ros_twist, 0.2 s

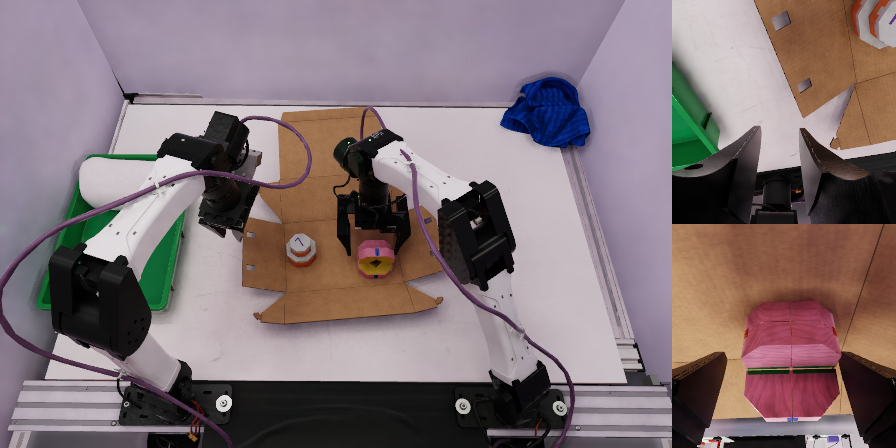R 312 -58 45, -9 -1 -100, 2 -100 1, 92. L 288 213 147, 24 -6 -97, -27 -96 0, 31. Camera -178 9 943, 52 1 -85, 1 -100 0

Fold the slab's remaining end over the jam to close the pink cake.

right_twist: {linear: {x: 0.002, y: -0.004, z: 0.003}, angular: {x: 0.00, y: -0.01, z: 0.00}}
right_gripper: {position: 0.093}
left_twist: {linear: {x: 0.000, y: 0.000, z: 0.000}, angular: {x: 0.00, y: 0.00, z: 0.00}}
left_gripper: {position: 0.032}
